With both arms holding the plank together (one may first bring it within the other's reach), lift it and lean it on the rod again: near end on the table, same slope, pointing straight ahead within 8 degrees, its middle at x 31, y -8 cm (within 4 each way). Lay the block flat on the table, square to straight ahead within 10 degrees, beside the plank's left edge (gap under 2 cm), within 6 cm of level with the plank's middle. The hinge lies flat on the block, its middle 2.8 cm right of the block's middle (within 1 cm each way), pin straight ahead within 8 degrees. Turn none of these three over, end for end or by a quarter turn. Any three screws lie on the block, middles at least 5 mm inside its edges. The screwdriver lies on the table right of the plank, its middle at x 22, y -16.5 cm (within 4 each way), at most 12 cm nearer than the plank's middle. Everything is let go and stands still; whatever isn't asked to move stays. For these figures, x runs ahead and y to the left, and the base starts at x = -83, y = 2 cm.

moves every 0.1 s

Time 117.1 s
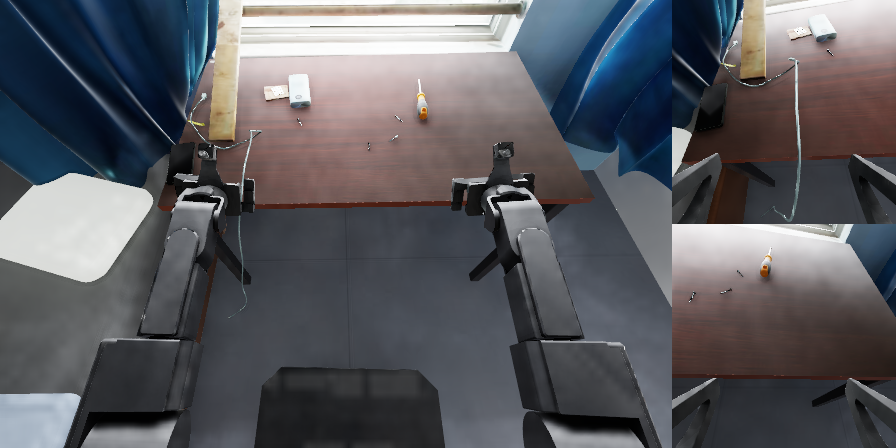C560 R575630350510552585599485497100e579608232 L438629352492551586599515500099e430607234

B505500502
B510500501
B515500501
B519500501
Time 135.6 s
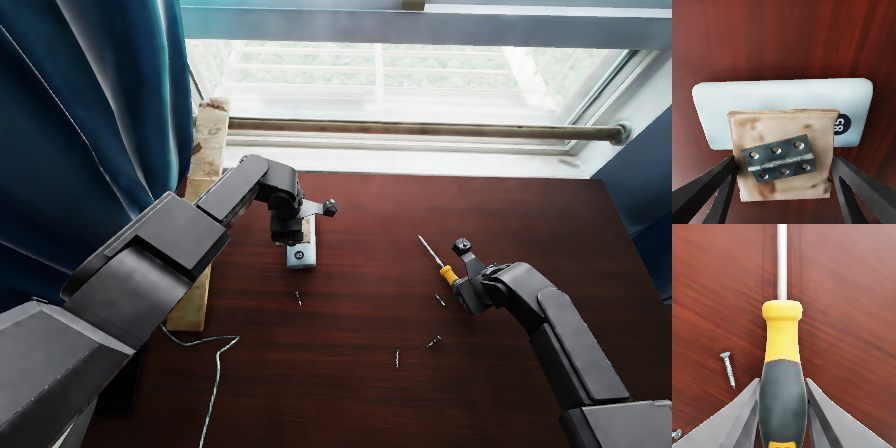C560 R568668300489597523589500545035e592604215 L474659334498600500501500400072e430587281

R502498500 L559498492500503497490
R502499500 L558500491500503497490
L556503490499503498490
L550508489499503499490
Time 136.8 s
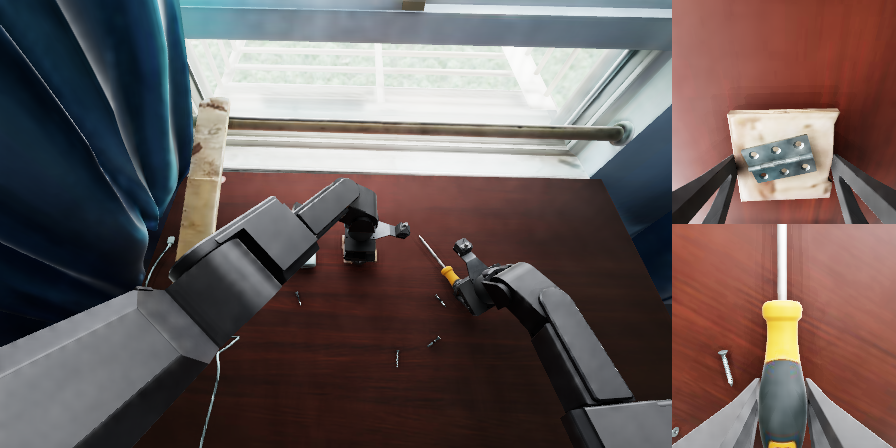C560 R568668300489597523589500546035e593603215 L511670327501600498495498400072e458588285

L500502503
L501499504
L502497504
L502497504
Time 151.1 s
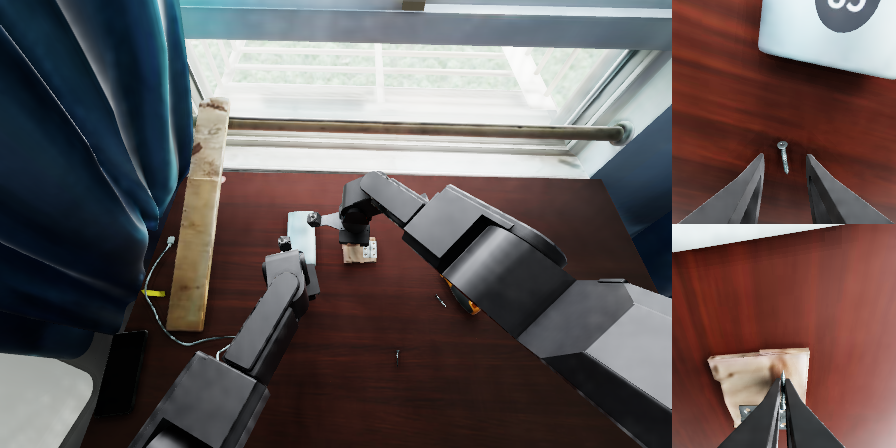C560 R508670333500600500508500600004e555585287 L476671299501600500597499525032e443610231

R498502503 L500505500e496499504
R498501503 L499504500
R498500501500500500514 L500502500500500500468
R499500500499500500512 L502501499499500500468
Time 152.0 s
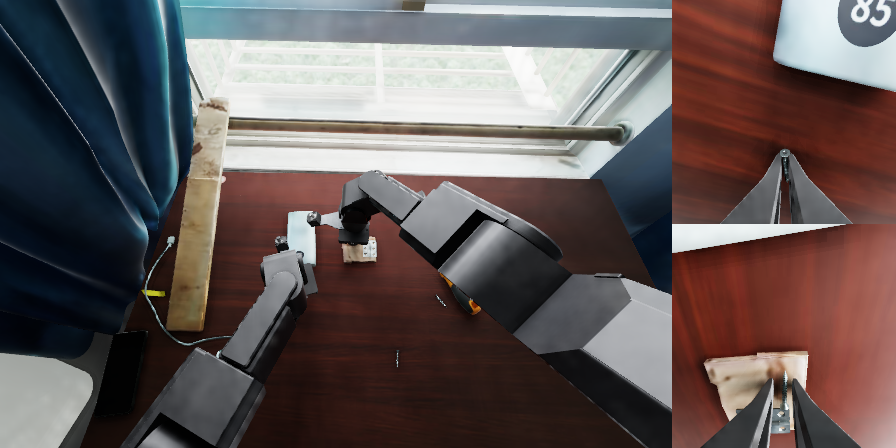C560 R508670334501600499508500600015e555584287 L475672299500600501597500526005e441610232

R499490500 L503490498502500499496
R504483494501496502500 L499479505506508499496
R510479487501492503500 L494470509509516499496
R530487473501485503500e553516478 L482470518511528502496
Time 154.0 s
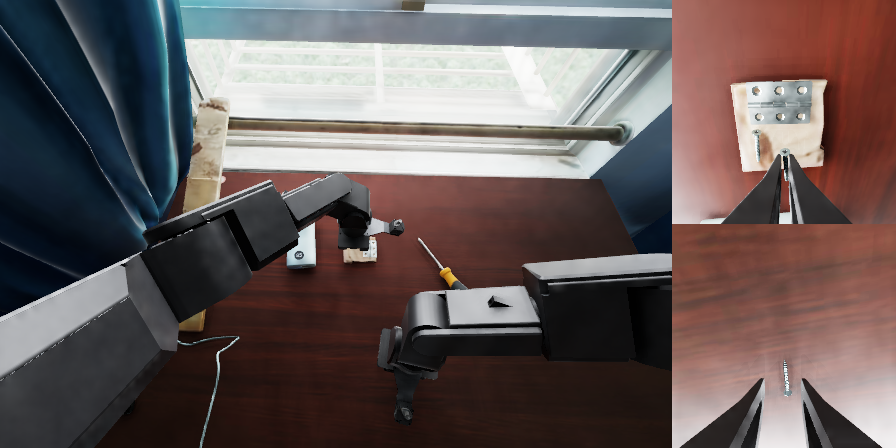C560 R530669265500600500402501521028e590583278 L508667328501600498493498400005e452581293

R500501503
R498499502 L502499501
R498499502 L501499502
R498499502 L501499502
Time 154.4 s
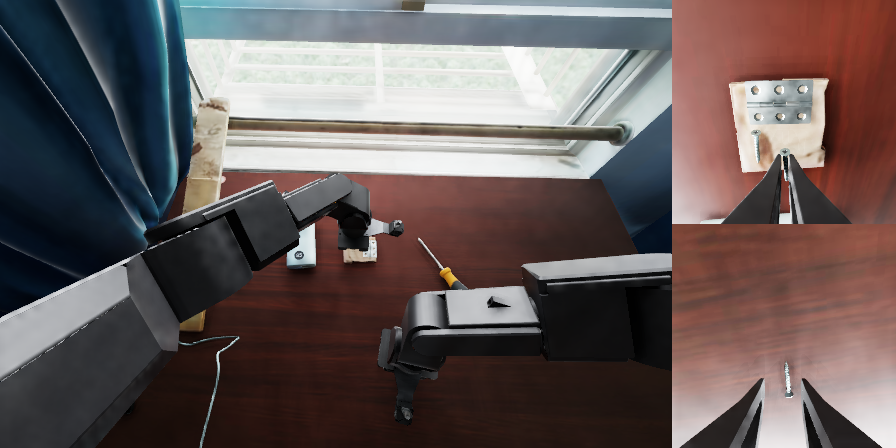C560 R530669265501600499402501521028e590583278 L508668328501600498492498400005e453581293

R498499502 L502498501
R499499502 L502498501
R499499502
hold
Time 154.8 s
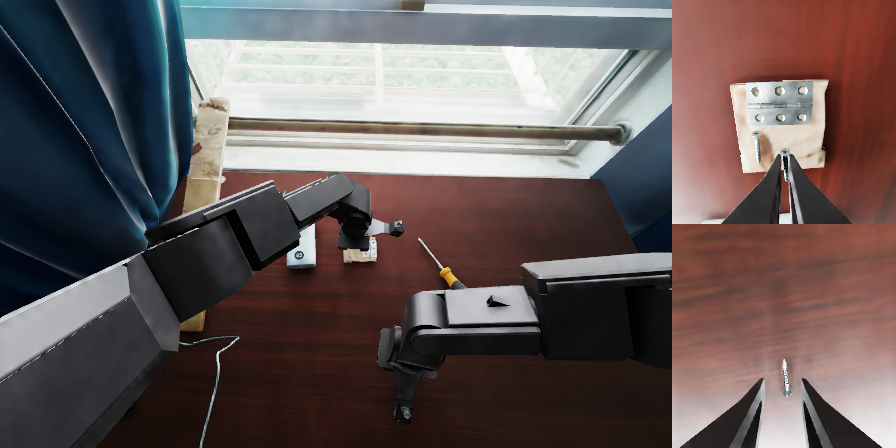C560 R529669266500600500402501521028e590583278 L508667328501600499492499400005e453581293

hold
R498502500 L501502502
R497505500 L503505502
R498507499 L503506502
R500508498 L499508500
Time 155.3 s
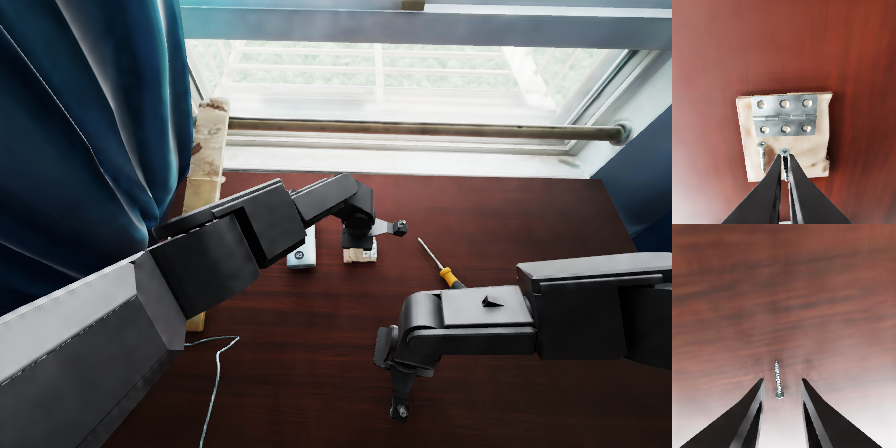C560 R528670266500600500402500521028e589584279 L510668329502600499491500400005e456580294

R502507498 L496508500
R502506497 L496507500
R501504497499500500472 L497504500500500501514
R501503496499500500472 L498502500500500501511
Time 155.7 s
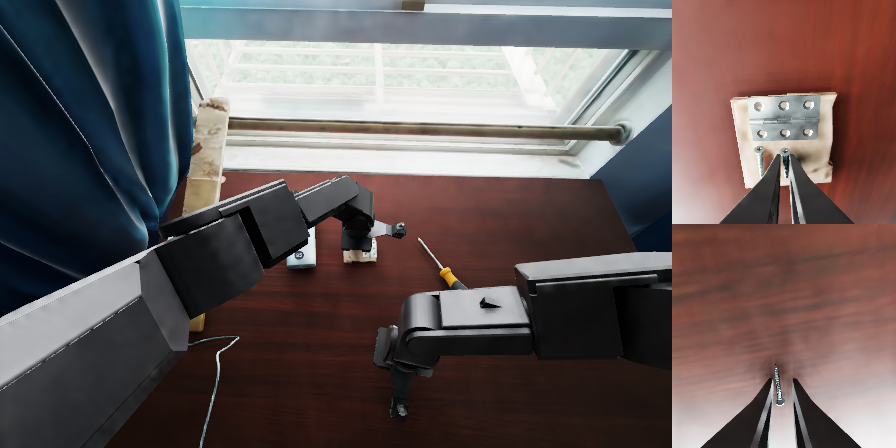C560 R528672266500600500402500521010e588584279 L510670329501600499491499400011e457580294

R501501497500500500486 L498501500500499501509
R501501497 L498501500
R501501497
R501501498
R501495498 L499496499
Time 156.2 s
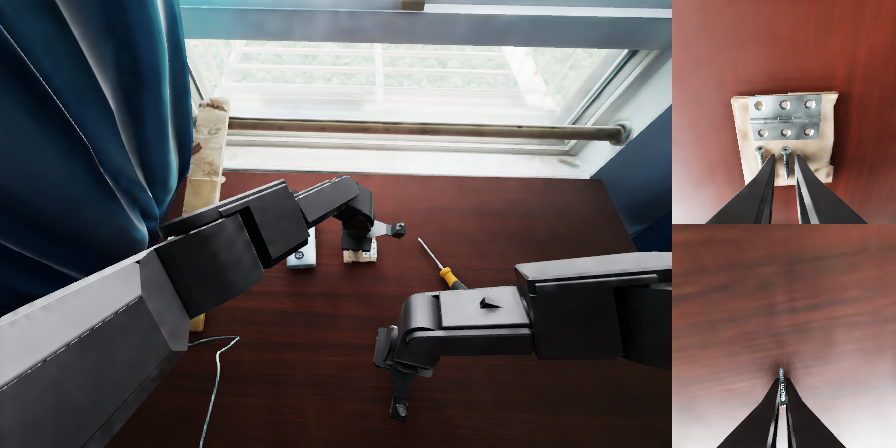C560 R528672267500600501402500521005e588584279 L509670329500600500491500400015e456580294

R501490498 L500491500
R503482508499508500497 L495484497499495496500
R504475517498515501497 L486478494500490494500
R508480541500529501497 L464483488501480489524
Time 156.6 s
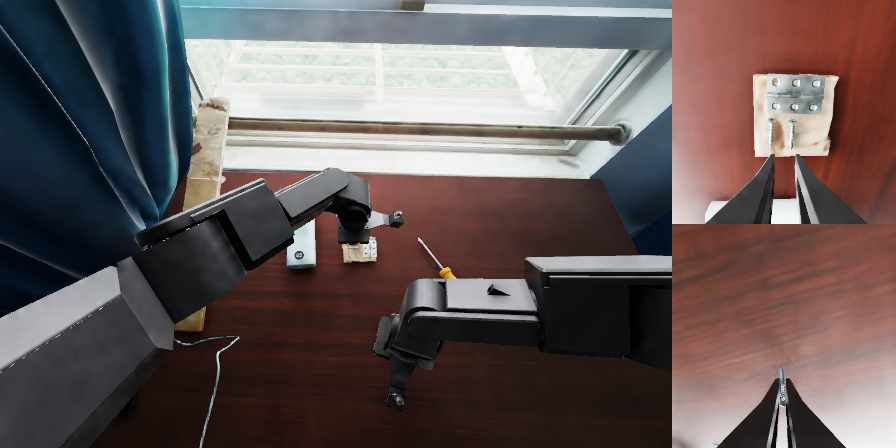C560 R529665272500600500406500534005e591584277 L506663330504600501503501400020e446582290

R509487554500540501497 L454489478501472485524
R500495565499546500497e503509488 L446490473504468485534
R495499569499548499497e487510496 L447486474506467484522
R479500568500545500497 L451483475508468484532
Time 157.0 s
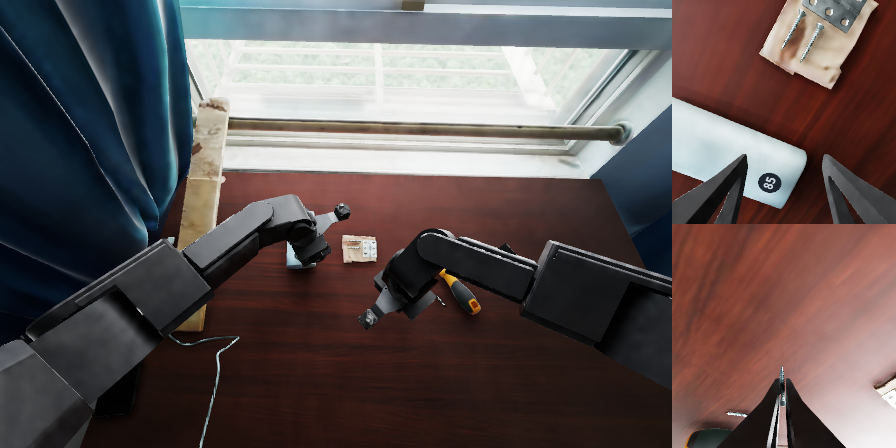C560 R528662297502600502443500582005e591586273 L483660323519597513550502413063e419592267

R466498561499543502497 L450483478510468485522
R462500553498538501497 L454484478509471488528
R461500550497535501497 L456486478508474490518
R466501541498528501497 L472488485507482492514
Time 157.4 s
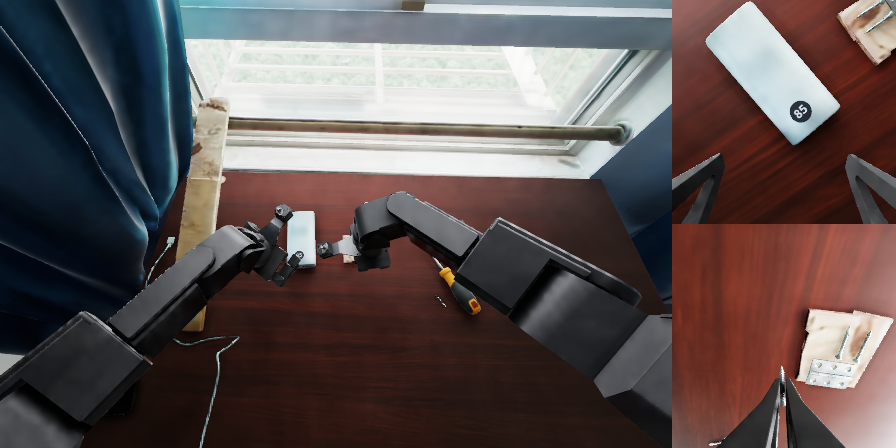C560 R513661318501600501491499600005e574590277 L465656317524591534580501440096e405594243

R471503532499521501497 L481492489504488496506
R487512515498512500497 L491494495502495498500
R497517506498506500497 L497495497
R505514503499503499497 L497498497
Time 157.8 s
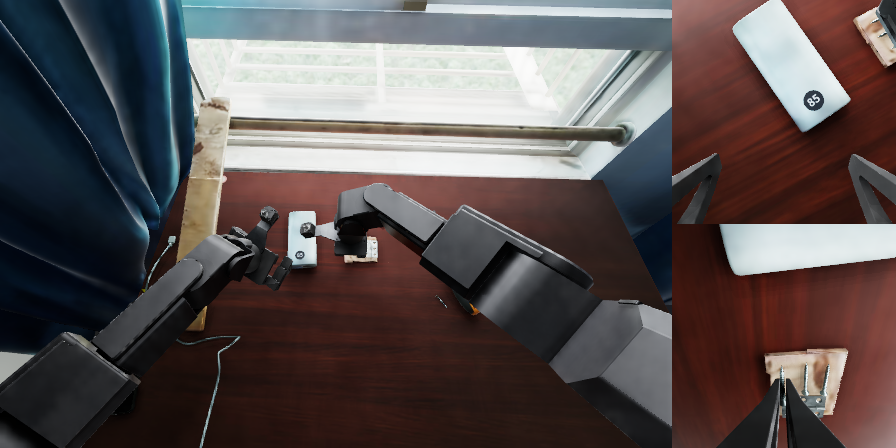C560 R506665324500600500506500600005e564589281 L462654316524589539585500447099e403594237

R507511502 L497499497
R503504503 L497499497
R500500502 L497499497
R498498502 L498500497
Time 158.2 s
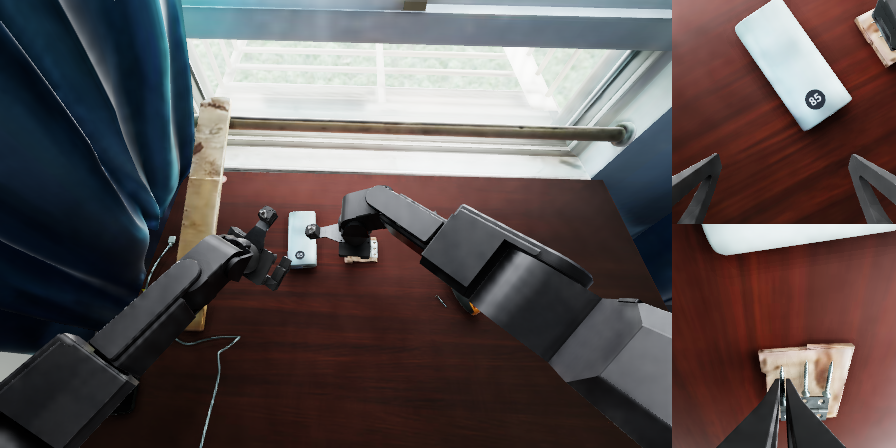C560 R508667324501600499507501600005e563589282 L462654316524589539585501447099e403594237

R498499501 L499500498
R499499501
hold
hold
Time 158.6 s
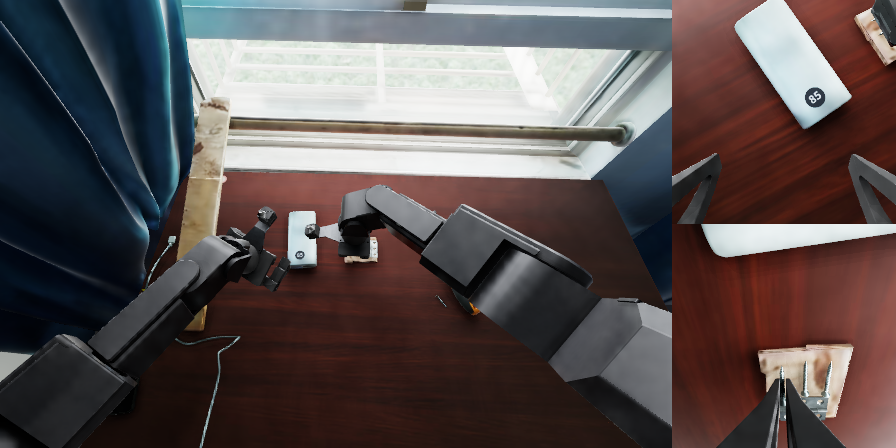C560 R508667325501600500507500600005e563589282 L461654316524589539585500447099e403594237

hold
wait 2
R500503500
R499505499
R501506499
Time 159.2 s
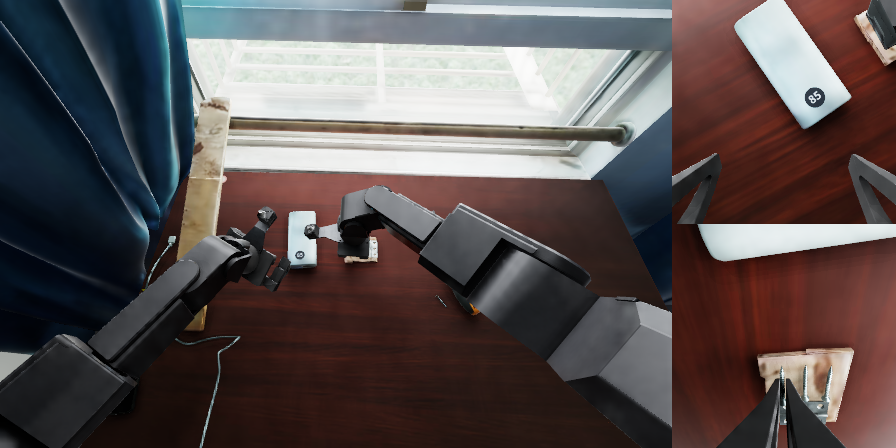C560 R507668325500600499507501600005e563589282 L461654316524589539585500447099e403594237

R501506499
R502506500
R501505500
R501502501500500500514 L508497501
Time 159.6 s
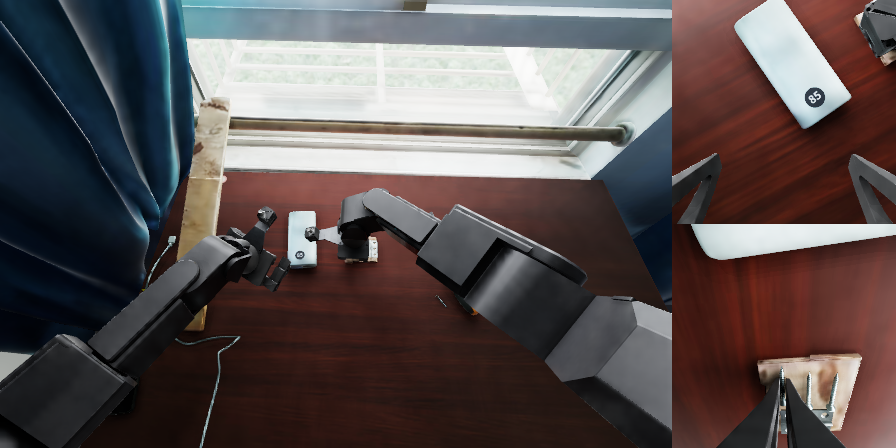C560 R507670324500600499507501600005e562588282 L461654316524589538585500447099e403594237

R501500501500500500512 L515494503
R502495501500500499509 L527492508
R501490501 L538490513
R500480505501508504505 L534494516
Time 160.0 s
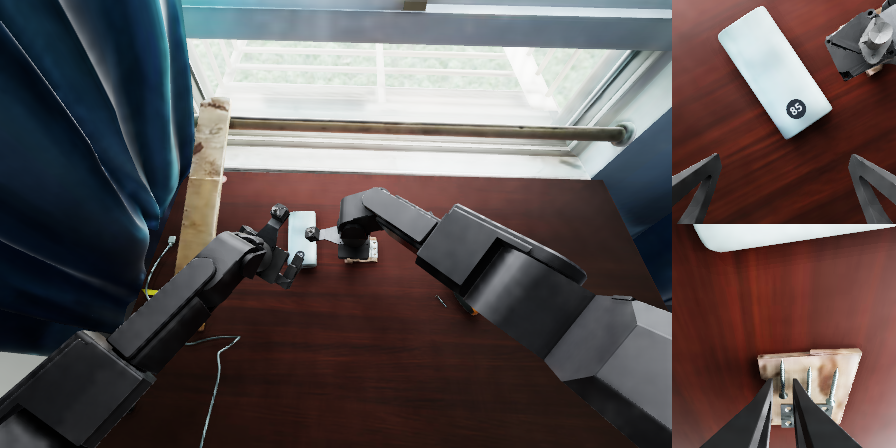C560 R507668325503600499509501600016e562589282 L470652317525589537585499447099e408597239

R501473509502514506505 L523500515
R508473516504527510520 L509507509
R513478519504538512517 L503510506
R514479520505542513526 L502506506
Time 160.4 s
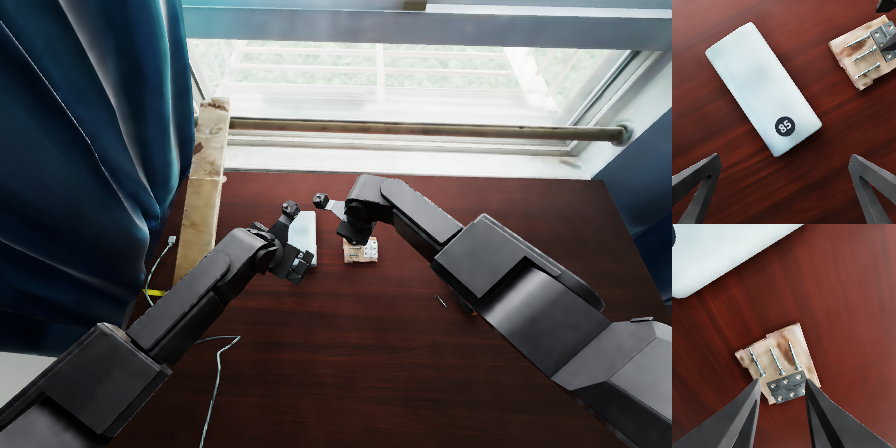C560 R509658332493600507549498587039e567594275 L473654318525589538585499447099e411598241

R511477522507543513517 L504501506
R510476523509543511526 L503499506
R511476523511543509518 L504500505
R503474520512543509526 L504500505
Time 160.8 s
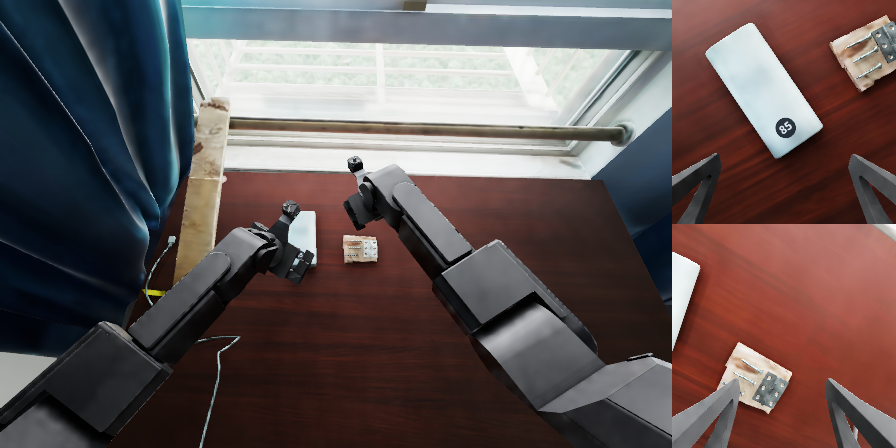C560 R517650343493596527592496538071e565600265 L473654319525589538585499447099e411598242

R501474518513542507518e471509486 L504500505
R502479516512538505525e471504494 L503499503
R506484514510533502517
R504497510505522502509
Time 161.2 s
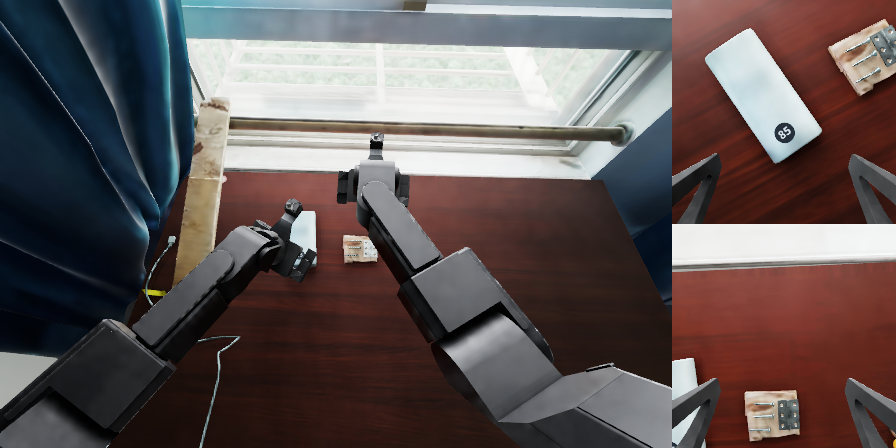C560 R518642350507589544599499487099e553602263 L474654320525589538585500447099e412598242

R502509507501512502500
R508513505499506500500e502495509
R509511504499503500500e509495510
R509505504
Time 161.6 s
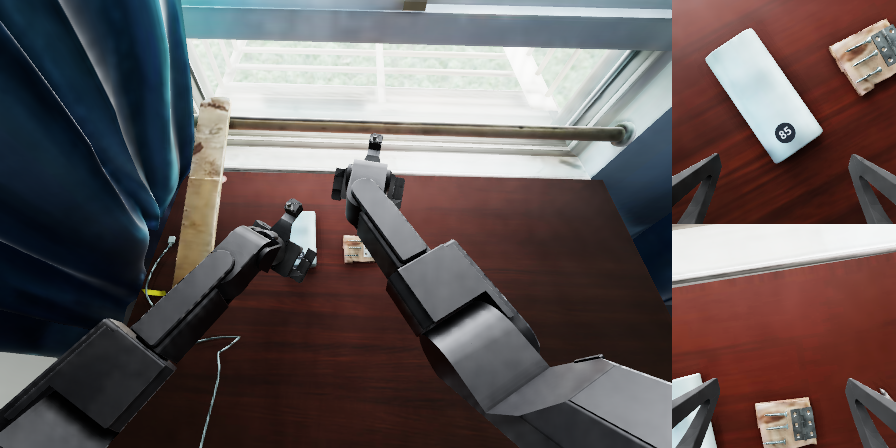C560 R517644352508589545598501480100e550600265 L474654320524589538585500447099e412598243

R510504500
R508503499
R507503499
R507503499
R507503499
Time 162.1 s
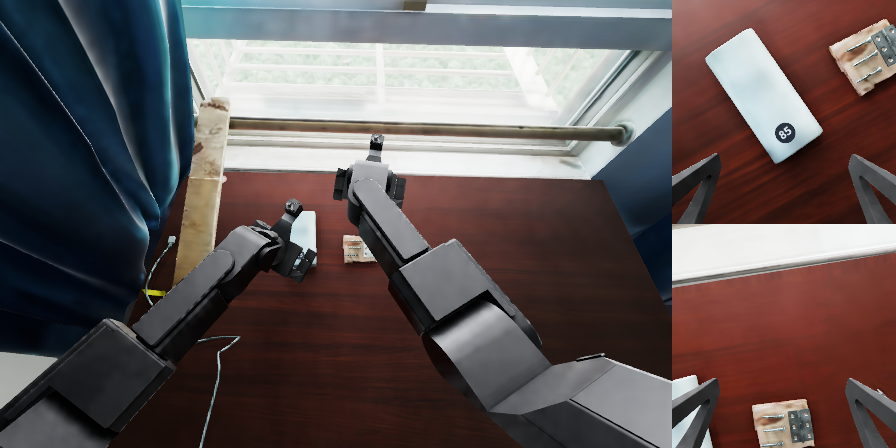C560 R518645352509589545598500480100e551600266 L474654320524589538585500447099e412598243

R506503499
R503502499
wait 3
B501500506
B501500512
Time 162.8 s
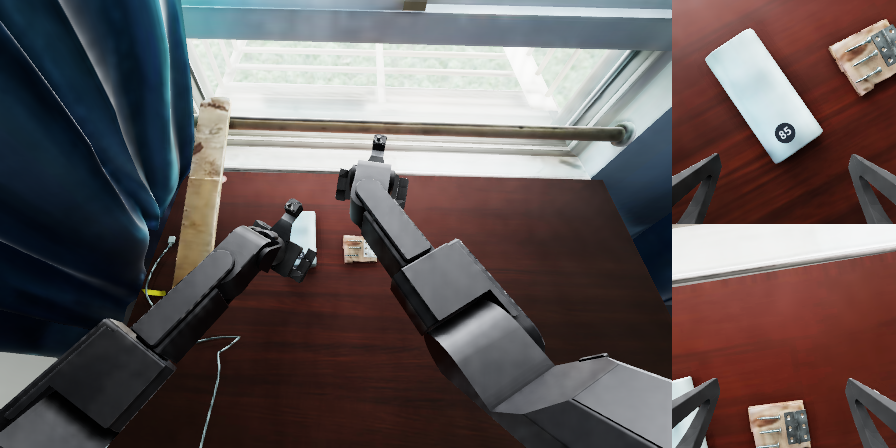C560 R519645352510589544598500479100e551600266 L474654320525589538585500447099e412598242

B501500517
B501500519
B501500520
B500500520
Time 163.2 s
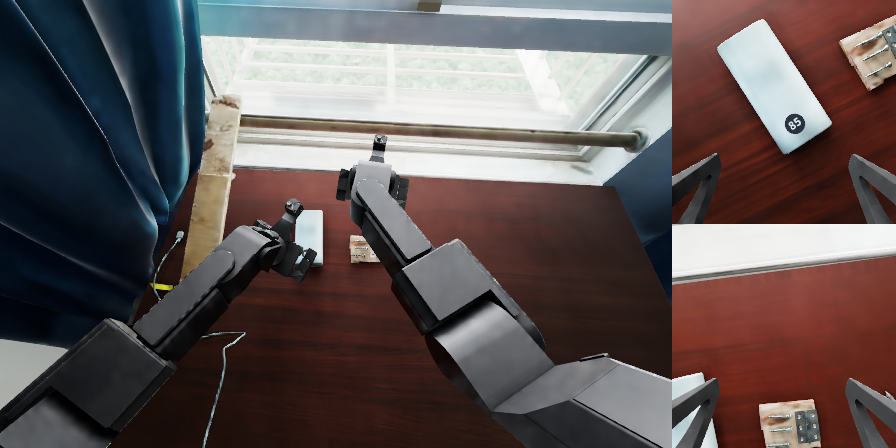C560 R519645352510589544598500479100e552600266 L474654320525589538585500447099e412598243

B500500520
B501500520
B501500520
B501500520
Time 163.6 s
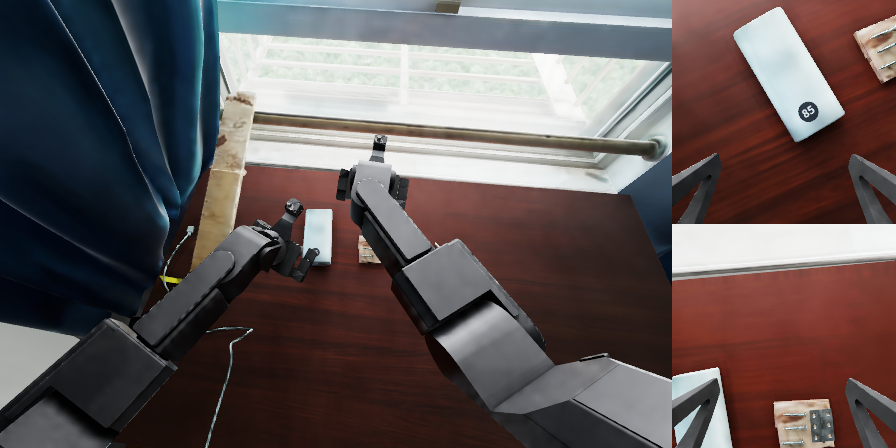C560 R519645352510589544598500479100e552600266 L474654320525589538585500447099e412598243

B501500519
B501500519
B501500519
B501500520
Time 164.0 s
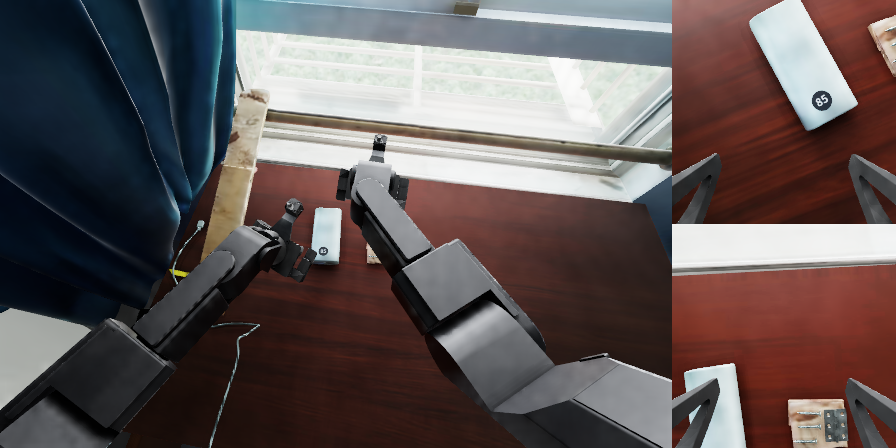C560 R519645352510589544598500479100e552600266 L474654320525589538585500447099e412598243

B501500520
B501500520
B501500520
B501500520
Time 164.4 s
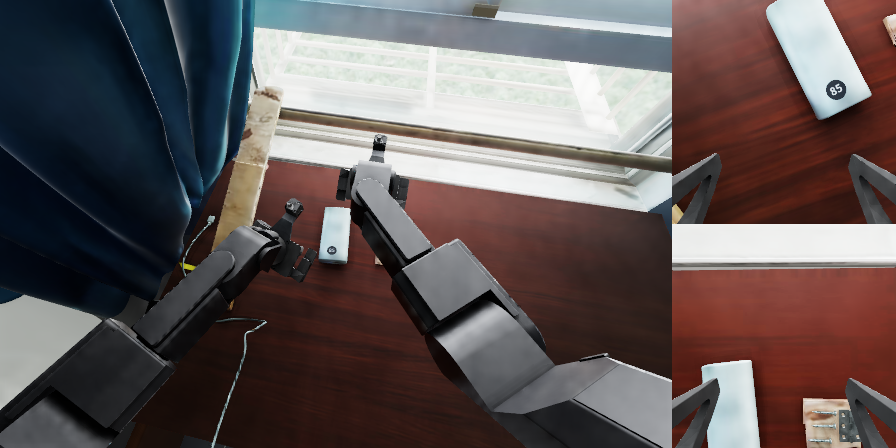C560 R519645352510589544598500479100e552600266 L474654320525589538585500447099e412598243

B501500520
B501500519
B501500519
B501500519
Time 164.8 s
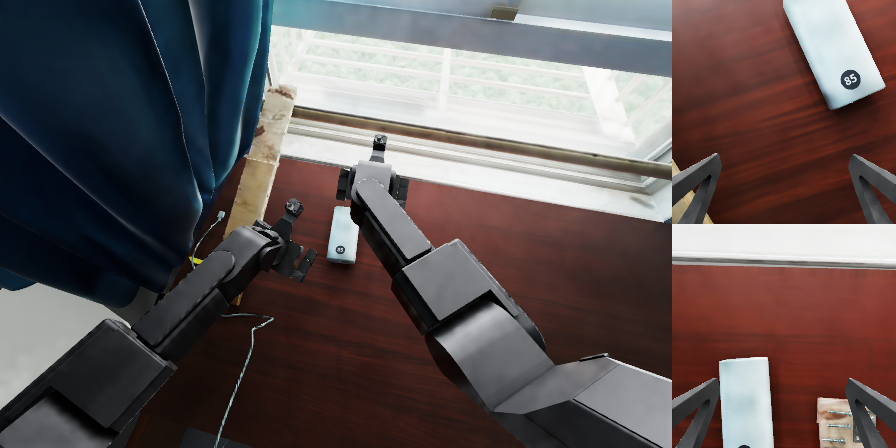C560 R519645352510589544598500479100e552600266 L474654320525589538585500447099e412598243

B501500520
B501500520
B501500520
B501500520
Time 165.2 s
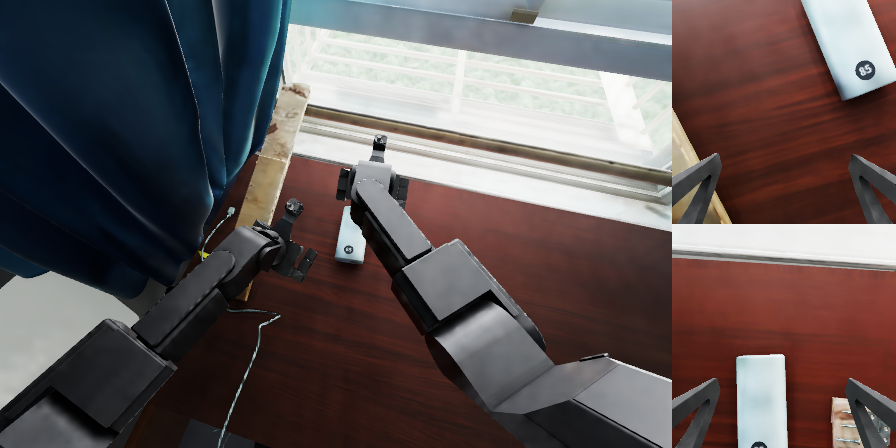C560 R519645352510589544598500479100e552600266 L474654320525589538585500447099e412598243

B501500520
B501500520
B501500520
B501500519
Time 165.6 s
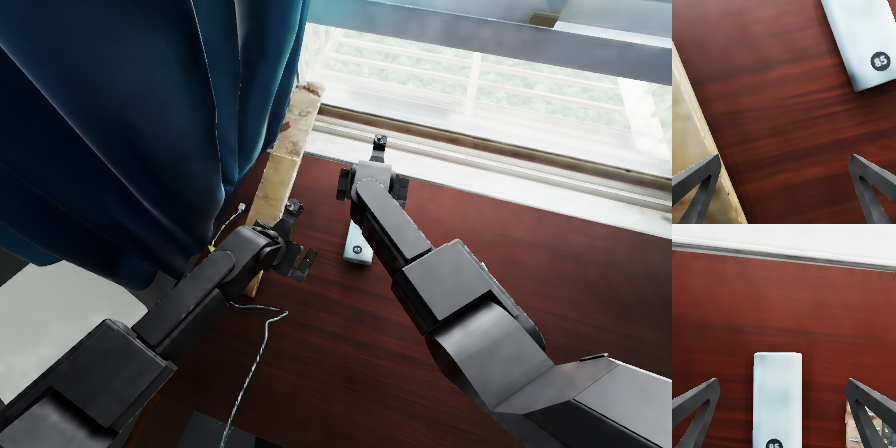C560 R519645352510589544598500479100e552600266 L474654320525589538585500447099e412598243

B501500519
B501500519
B501500520
B501500520
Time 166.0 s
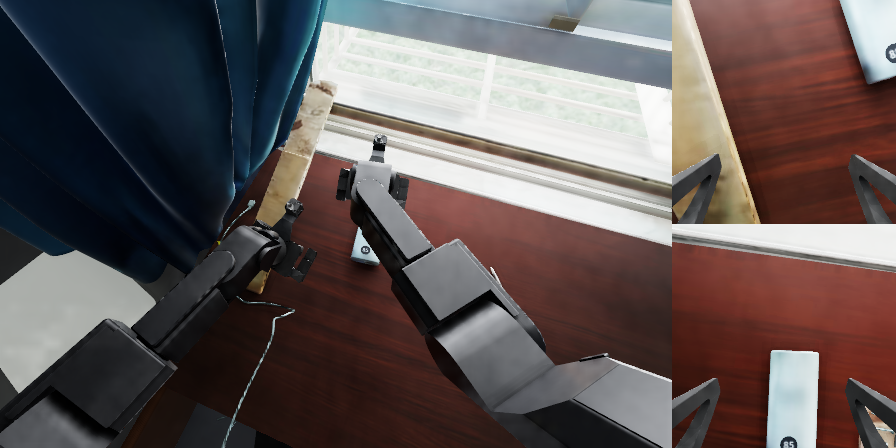C560 R519645352510589544598500479100e552600266 L474654320525589538585500447099e412598243

B501500520
B501500520
B501500520
B501500519
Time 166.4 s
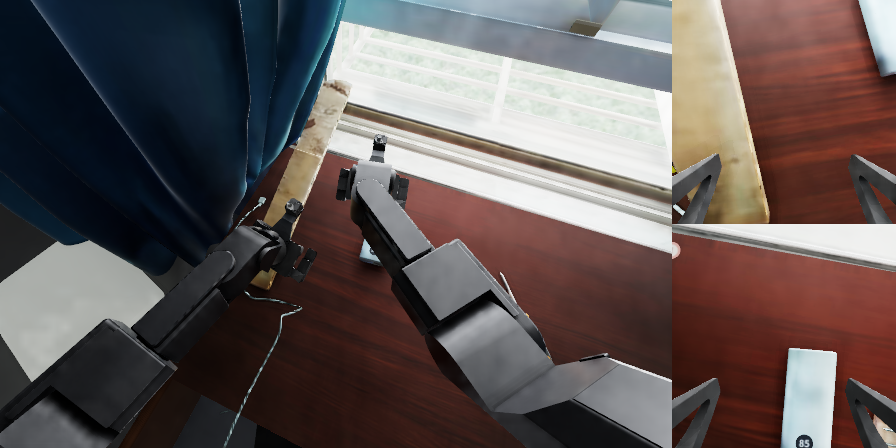C560 R519645352510589544598500479100e552600266 L474654320525589538585500447099e412598243

B501500519
B501500520
B501500520
B501500520
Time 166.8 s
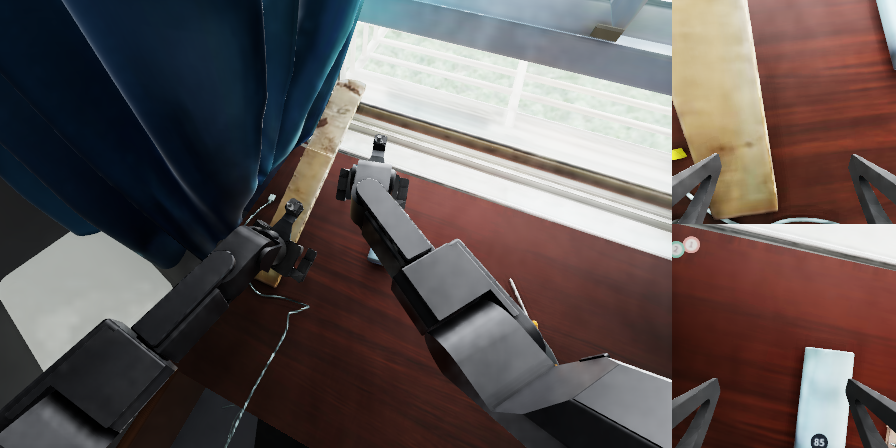C560 R519645352510589544598500479100e552600266 L474654320525589538585500447099e412598243

B501500520
B501500520
B501500520
B501500519
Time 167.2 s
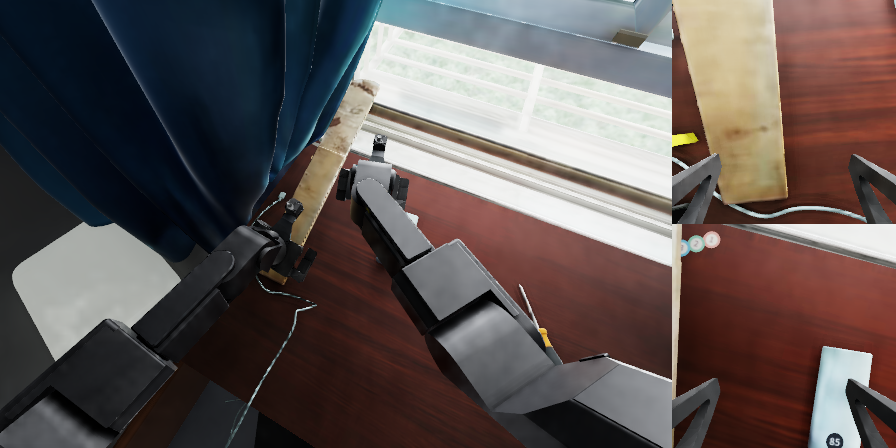C560 R519645352510589544598500479100e552600266 L474654320525589538585500447099e412598243

B501500519
B501500519
B501500520
B501500520
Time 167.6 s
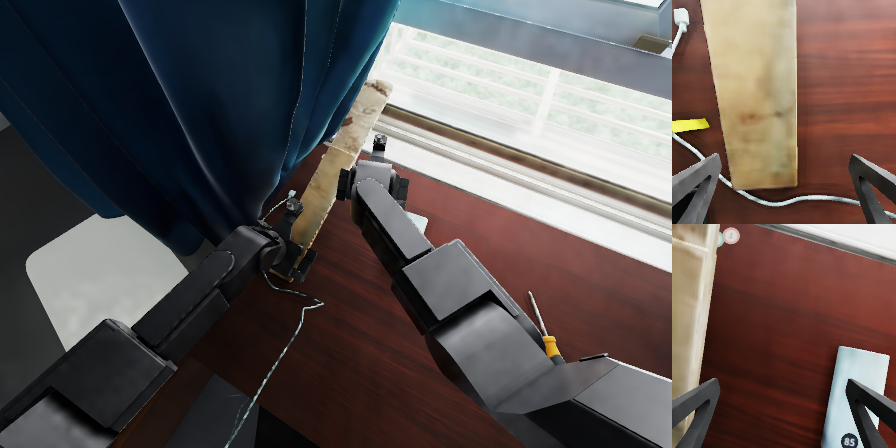C560 R519645352510589544598500479100e552600266 L474654320525589538585500447099e412598243

B501500520
B501500520
B501500514
B501500508
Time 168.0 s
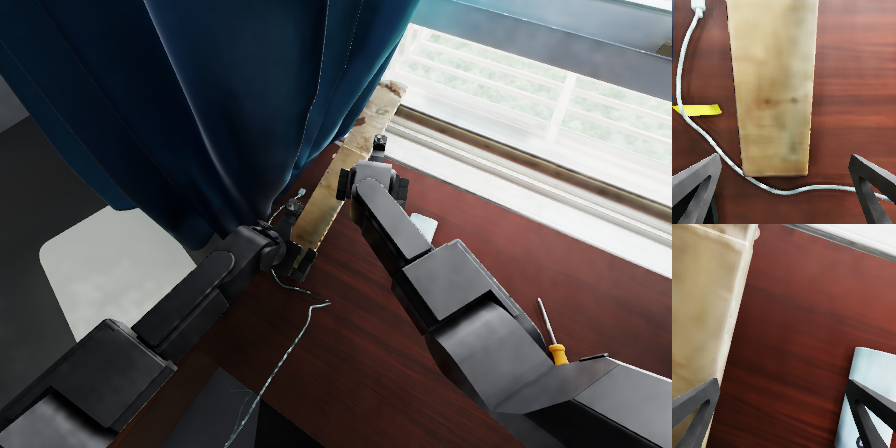C560 R519645352510589544598500479100e552600266 L474654320525589538585500447099e412598243

hold
hold
hold
hold
L500505503
